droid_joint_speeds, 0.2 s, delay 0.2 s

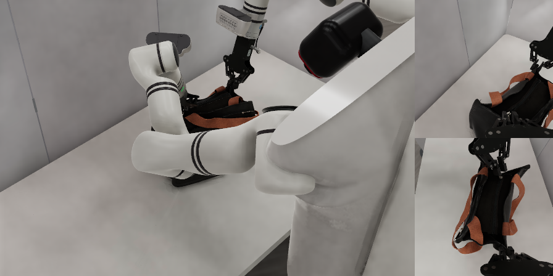R joints 79 90 -70 0 -137 -84 84, 464 -188 181, 2 31 -95, 100 -6 0, 11. L joints -59 -109 93 68 -49 -75 19, 472 -13 205, 32 -48 -82, -83 -56 1, 12. Camera -309 700 1072, 51 -52 -68, -71 -70 0

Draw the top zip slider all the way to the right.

[0.00, 0.00, 0.00, 0.00, 0.00, 0.00, 0.00, 1.00, -0.04, -0.03, 0.01, -0.12, 0.01, 0.07, 0.05, 0.81]
